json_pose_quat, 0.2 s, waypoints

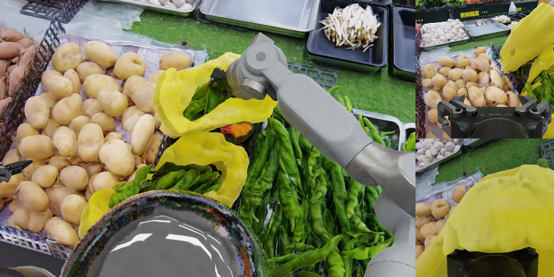R 649 128 173, 37 40 -84, -5 -89 -45, 27. L 301 465 291, 74 -30 -60, -38 -93 0, 102. Camera -35 -39 1069, 51 14 -85, 26 -96 0
{"right": {"position": [0.649, 0.128, 0.173], "rotation": [0.223, -0.956, 0.068, -0.180], "gripper": 0.027}, "left": {"position": [0.301, 0.465, 0.291], "rotation": [0.088, 0.879, -0.170, 0.437], "gripper": 0.102}}

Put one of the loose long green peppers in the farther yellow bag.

{"right": {"position": [0.647, 0.134, 0.156], "rotation": [0.212, -0.955, 0.077, -0.193], "gripper": 0.016}}
